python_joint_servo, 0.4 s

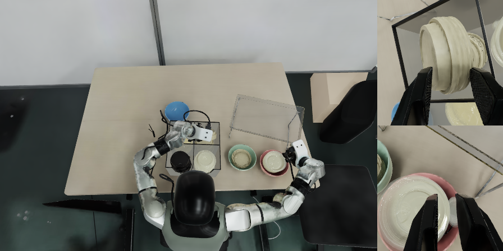R joints -34 -75 -3 49 20 23 76, 304 -396 124, 66 31 -69, 42 -91 0, 18. L joints -97 39 -65 12 -20 35 -59, 361 -22 162, 29 -50 -82, -88 20 -43, 36. Camera -122 11 1078, 50 3 -86, 5 -100 -1
right.servo_j([-0.587, -1.307, -0.056, 0.851, 0.351, 0.400, 1.324])
right.gripper.move(0.018)
left.servo_j([-1.685, 0.684, -1.139, 0.218, -0.342, 0.610, -1.029])
left.gripper.move(0.036)

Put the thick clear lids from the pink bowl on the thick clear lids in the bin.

right.servo_j([-0.584, -1.322, -0.058, 0.854, 0.351, 0.404, 1.328])
left.servo_j([-1.691, 0.686, -1.137, 0.226, -0.330, 0.614, -1.022])
left.gripper.move(0.000)
